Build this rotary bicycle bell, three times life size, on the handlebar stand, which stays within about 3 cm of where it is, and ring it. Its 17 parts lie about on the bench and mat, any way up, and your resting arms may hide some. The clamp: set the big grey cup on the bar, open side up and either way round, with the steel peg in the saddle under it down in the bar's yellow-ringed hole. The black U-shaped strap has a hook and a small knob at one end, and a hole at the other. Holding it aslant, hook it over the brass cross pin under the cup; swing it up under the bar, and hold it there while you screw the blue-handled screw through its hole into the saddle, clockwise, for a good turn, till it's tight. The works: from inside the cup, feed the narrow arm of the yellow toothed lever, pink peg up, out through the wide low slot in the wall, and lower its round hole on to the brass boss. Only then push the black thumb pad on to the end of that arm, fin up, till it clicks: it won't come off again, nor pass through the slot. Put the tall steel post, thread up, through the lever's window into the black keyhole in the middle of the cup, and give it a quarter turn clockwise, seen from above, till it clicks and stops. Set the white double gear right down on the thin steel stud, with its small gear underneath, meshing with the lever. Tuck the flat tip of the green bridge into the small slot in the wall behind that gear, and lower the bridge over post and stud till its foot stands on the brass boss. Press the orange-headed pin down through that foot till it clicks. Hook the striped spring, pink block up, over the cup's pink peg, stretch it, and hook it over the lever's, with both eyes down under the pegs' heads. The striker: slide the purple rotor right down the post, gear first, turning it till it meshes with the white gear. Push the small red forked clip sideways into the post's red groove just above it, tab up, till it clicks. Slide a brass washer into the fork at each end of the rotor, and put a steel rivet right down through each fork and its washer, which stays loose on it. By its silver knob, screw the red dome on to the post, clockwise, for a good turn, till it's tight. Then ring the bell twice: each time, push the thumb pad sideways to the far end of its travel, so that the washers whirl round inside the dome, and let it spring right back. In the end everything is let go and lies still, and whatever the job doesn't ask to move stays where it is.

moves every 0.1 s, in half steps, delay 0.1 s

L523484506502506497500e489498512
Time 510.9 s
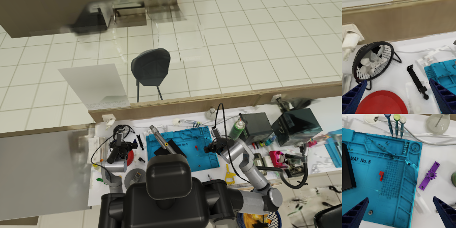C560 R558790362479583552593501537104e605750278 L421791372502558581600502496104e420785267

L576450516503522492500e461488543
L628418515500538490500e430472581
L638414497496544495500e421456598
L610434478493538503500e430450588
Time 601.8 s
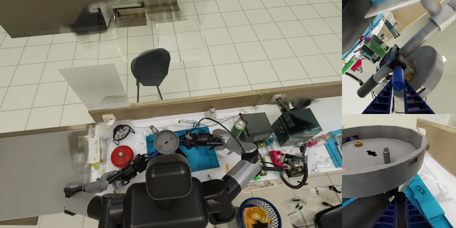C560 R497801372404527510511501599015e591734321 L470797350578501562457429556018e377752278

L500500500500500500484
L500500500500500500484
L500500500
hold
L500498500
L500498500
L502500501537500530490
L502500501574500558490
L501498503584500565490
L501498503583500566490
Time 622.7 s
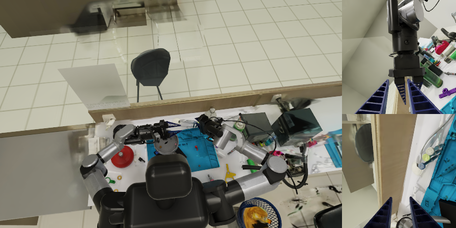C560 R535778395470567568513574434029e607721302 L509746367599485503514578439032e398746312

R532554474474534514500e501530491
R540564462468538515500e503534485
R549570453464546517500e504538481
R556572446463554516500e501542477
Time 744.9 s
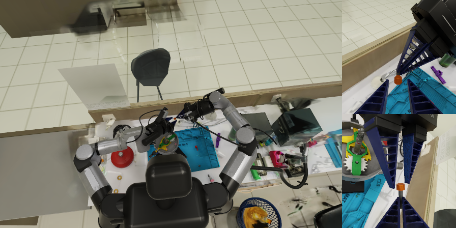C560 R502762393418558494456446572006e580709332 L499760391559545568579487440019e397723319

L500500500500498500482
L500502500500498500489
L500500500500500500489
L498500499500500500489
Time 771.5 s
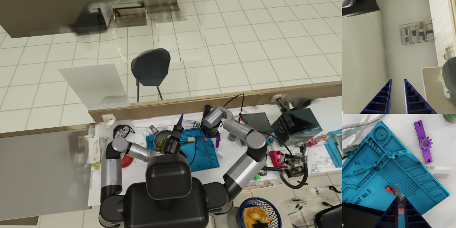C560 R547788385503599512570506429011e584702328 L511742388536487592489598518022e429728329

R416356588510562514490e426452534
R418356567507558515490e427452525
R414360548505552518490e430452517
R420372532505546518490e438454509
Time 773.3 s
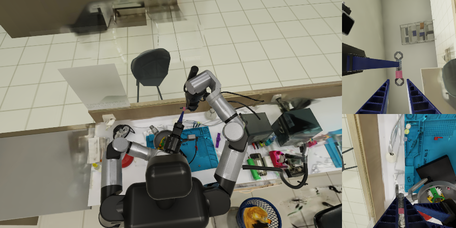C560 R518742398492598516515517403011e560687334 L512742393536486592493598518030e430728329

L506500509
L508498510
L507498512
L507498512
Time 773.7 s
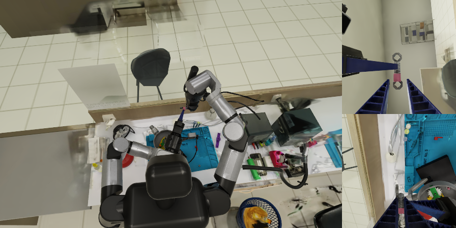C560 R518742398492598516515517403011e560687334 L513742395536486592493598518030e430729329

L506496509
L505498503
L503498499
L504498498
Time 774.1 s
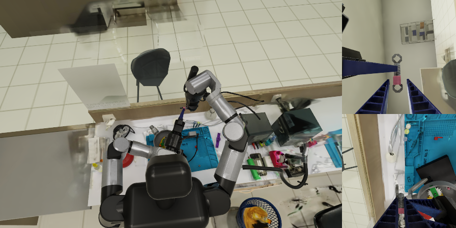C560 R518742398492598516515517403011e560687334 L513742396535486592493598518030e431728329

L504498498
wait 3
L501500498500500500470
L501500498500500500470
L501500498500500500483
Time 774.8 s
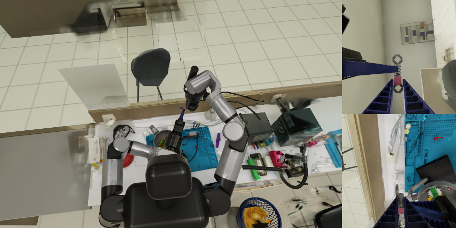C560 R518742398492598516515517403011e560687334 L513741396536486592493598518012e431728329

L500502500498500499490
L500500500500500500490
L500500500500500500490
hold
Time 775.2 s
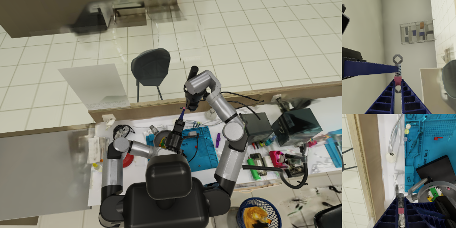C560 R518742398492598516515517403011e560687334 L513742396535486592493598518012e431728329

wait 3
R500500500500500500514
R500500500500500500514
R500500500500500500511
hold
hold
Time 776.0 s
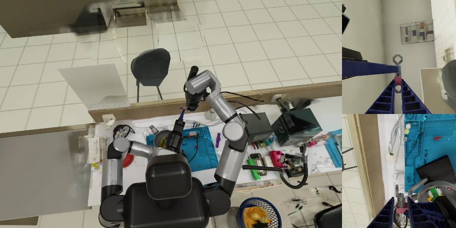C560 R518742398492598516515517403023e560687334 L513742396535486592493598518012e431728329

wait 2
R501488498
R502476497
R501468496
R502470494
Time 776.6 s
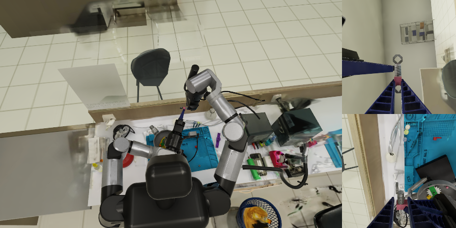C560 R519738397492598516514517403023e559685333 L513742396535486592493598518012e431728329

R503470495
R502476497
R498486499
R498496499
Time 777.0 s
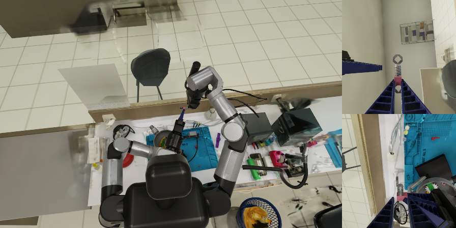C560 R519734397492598516514517403023e558684333 L513742396535486592493598518012e431728329

hold
hold
R509500504501496498500e506500499
R535500512506486492500e508502498
R567500522507478486500e516504499
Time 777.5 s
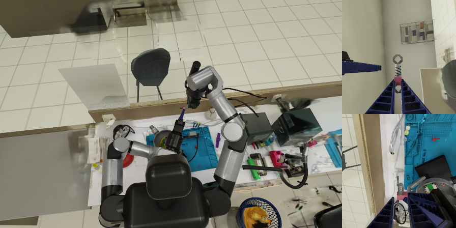C560 R524734399495598519523519405023e559684333 L513742396535486592493598518012e431728329

R583502523507474483500e516506499
R579502520506476485500e516506499
R555500511503486488500e510504500
R524500504501496496500e502502501
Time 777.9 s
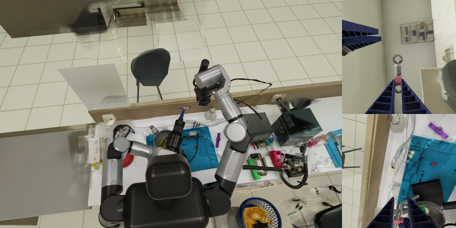C560 R537734402501598522538520409023e561685332 L513742396535486592493598518012e431728329

hold
hold
hold
hold
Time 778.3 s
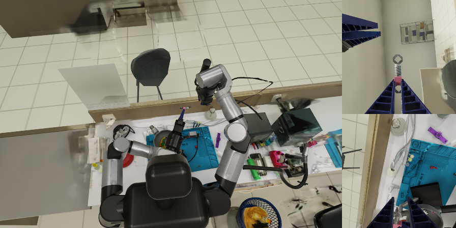C560 R537734402501598522538520410023e562685332 L513742396535486592493598518012e431728329

R506510502499498497500e502504501
R523530509502494494500e514510500
R545558516503488488500e532522500
R565584518502482482500e546532500
R576606513502474479500e556538497
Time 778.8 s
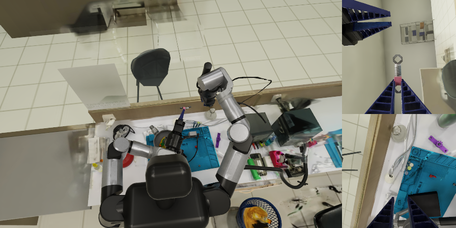C560 R545744405507597524547519414023e568689332 L513742396535486592493598518012e431728329

R585624503500468478500e567542487
R589638486499462477500e572546479
R583646467497458479500e575544471
R573646446494454484500e574540463
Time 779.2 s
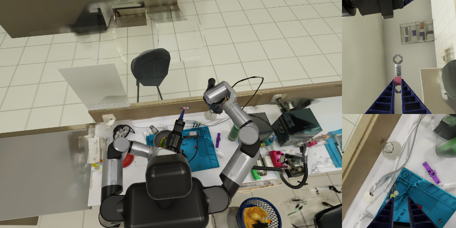C560 R563771404515595529570510430023e581697328 L513742396535486592493598518012e431728329

R560642427490452486500e567536459
R547630413491454489500e560530454
R529616404489456495500e554524452
R518596403488460499500e545516456
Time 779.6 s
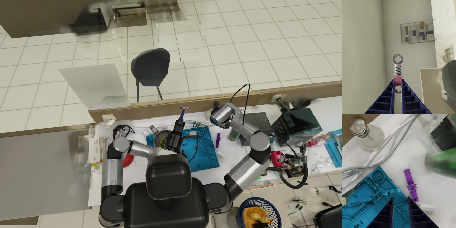C560 R574799386511595527592500460023e595704319 L513742396535486592493598518012e431728329

R507574412492466502500e534510460
R500552430493476503500e526506469
R496530456496486502500e514504483
R497512483499494502500e505500493
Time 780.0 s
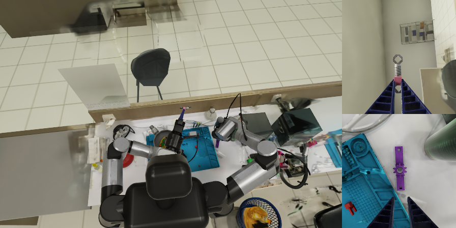C560 R574809374507597525596500474023e600705313 L513742396535486592493598518012e431728329

R498502496
hold
R498498503
hold
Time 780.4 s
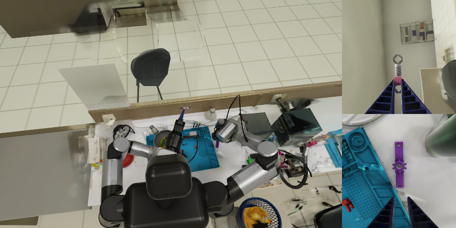C560 R574809374506597525597500474023e600705313 L513742396535486592493598518012e431728329

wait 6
L499500502e500500500
L494500505497498498490e500498500
L485502511493494495490e497496501
L476498520491490496490e497492501
